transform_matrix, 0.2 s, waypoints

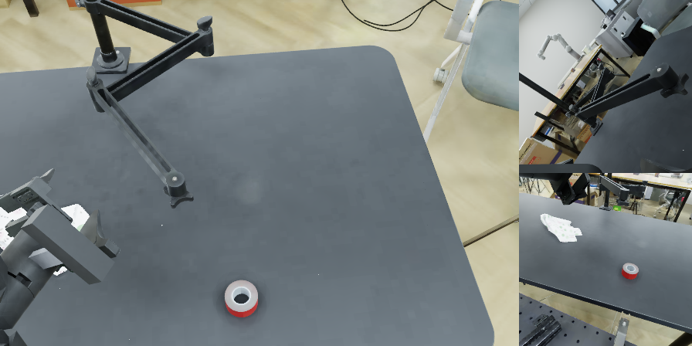R 420 -24 227, 92 -35 -14, -34 -60 -72, 74. Camera 55 -266 804, 57 0 -82, -1 -100 0
matrix: -0.171 -0.340 0.925 0.420 -0.714 -0.604 -0.354 -0.024 0.679 -0.721 -0.140 0.227; gripper: 0.074

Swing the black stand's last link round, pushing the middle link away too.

matrix: -0.500 -0.252 0.829 0.435 -0.766 -0.318 -0.559 -0.047 0.404 -0.914 -0.034 0.221
